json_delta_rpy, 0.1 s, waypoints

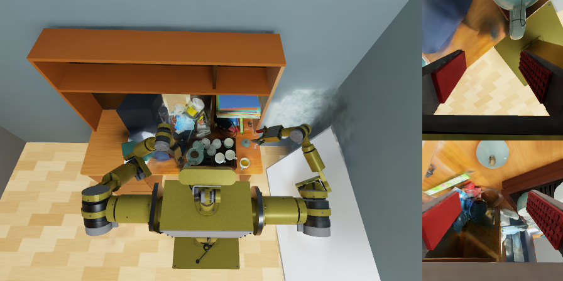R 526 -303 147, 30 55 -78, -88 48 0, 70. L 330 184 210, 0 -1 -100, -63 -78 0, 60. Camera -143 2 1349, 47 -2 -88, 1 -100 2

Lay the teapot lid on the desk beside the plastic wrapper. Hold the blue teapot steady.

{"done": true}
